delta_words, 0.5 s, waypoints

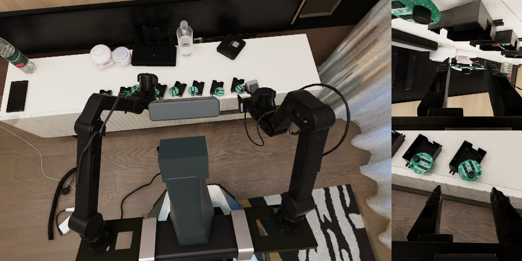R 196 826 408, -22 59 78, 96 0 27, 54. L -269 862 458, -46 64 61, -71 15 -69, 43. Camera 1073, -1 95 30, 100 1 0

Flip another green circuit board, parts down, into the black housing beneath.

R tipaway 0 open 1 L right 4 up 15 away 8 tipaway 11 cw 15 tipright 6 close 11
